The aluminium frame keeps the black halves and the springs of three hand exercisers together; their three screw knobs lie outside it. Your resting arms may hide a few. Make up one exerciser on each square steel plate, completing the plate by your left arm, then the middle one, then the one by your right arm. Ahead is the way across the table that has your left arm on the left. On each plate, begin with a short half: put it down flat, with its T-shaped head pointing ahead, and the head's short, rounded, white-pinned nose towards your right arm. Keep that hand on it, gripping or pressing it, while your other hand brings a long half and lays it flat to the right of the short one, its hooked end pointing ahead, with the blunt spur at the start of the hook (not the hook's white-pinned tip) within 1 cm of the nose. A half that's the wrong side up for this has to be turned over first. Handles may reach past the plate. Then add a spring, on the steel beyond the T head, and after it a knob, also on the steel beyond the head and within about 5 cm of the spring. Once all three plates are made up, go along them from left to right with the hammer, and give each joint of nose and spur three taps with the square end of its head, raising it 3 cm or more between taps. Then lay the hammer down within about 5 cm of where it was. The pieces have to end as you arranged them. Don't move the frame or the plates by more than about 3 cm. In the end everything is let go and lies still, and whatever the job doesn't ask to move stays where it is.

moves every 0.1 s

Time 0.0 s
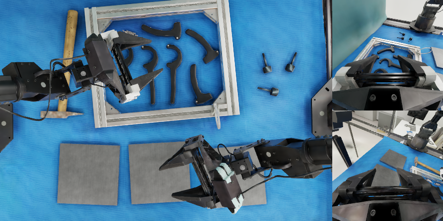C588 R500678219411532468460478589063 L494679289590529533536494407064

L501498501501501502465
L501496503503501503465
L501496508505501508479
L501494512507501512500
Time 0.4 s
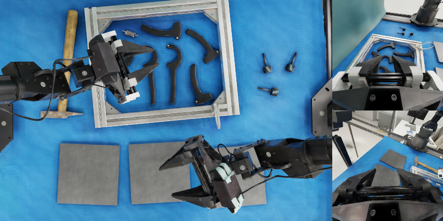C588 R500678219411532468460478589063 L493681289587537532534500406030

L501493516507501515500
L500494519506501516500
L500494520504503516500
L499494521503503516500
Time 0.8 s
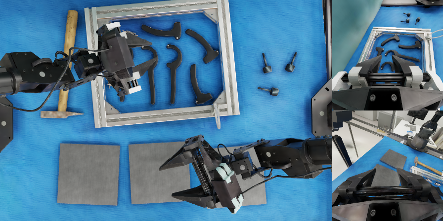C588 R500678219411532468460478589063 L492684293578555531529512405029

L499497521503504516500
L499500520501505517500
L499500520500506516500
L499500521499508516500
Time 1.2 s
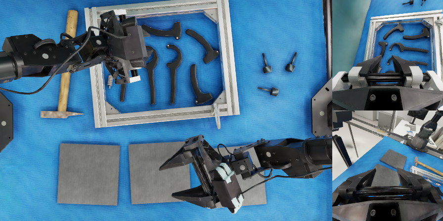C588 R500678219411532468460478589063 L490686298565571526517520403029

L499499520496508514500
L499499520494507513500
L500498519494509512500
L500498519494511512500
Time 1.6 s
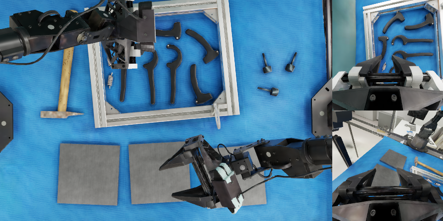C588 R500678219411532468460478589063 L489688302555582515503515401029

L499498519492512511500
L499498519491512510500
L501495514494507505500
L501495511495507503500
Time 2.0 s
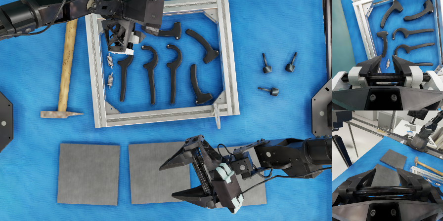C588 R500678219411532468460478589063 L487689307544590498487504401029

L502495509495509503500
L502495509496507502500
L503494508497503500500
L504496506
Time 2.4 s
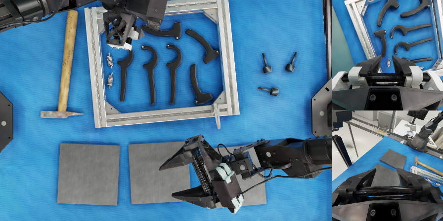C588 R500678219411532468460478589063 L487690308539591489479498402029

L505498504
L505499504
L505500504
L505498503
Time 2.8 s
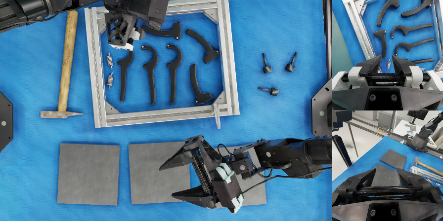C588 R500678219411532468460478589063 L488692308540591489479497402029

L504497503
L503495502
L503495502
L503494502
L503494502
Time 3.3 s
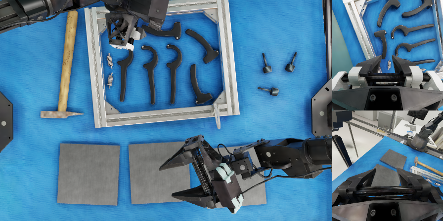C588 R500678219411532468460478589063 L488693309540591489479498402029

L502494502
L502495502
L502495502
L502496502
